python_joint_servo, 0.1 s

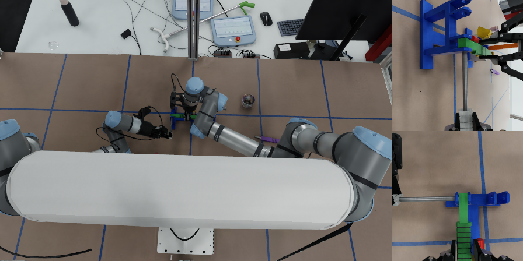R joints 36 -33 70 -81 116 -22, 537 15 106, 1 12 -99, 100 -4 1, 31. L joints -35 -118 -73 -182 -124 -96, 420 106 107, -2 -81 -58, -1 -58 82, 22. Camera -153 -25 1505, 40 -1 -92, 2 -100 1
right.servo_j([0.634, -0.569, 1.227, -1.416, 2.026, -0.380])
right.gripper.move(0.031)
left.servo_j([-0.615, -2.059, -1.272, -3.177, -2.163, -1.678])
left.gripper.move(0.022)

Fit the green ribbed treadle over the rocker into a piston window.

right.servo_j([0.646, -0.571, 1.270, -1.462, 2.034, -0.386])
right.gripper.move(0.032)
left.gripper.move(0.000)
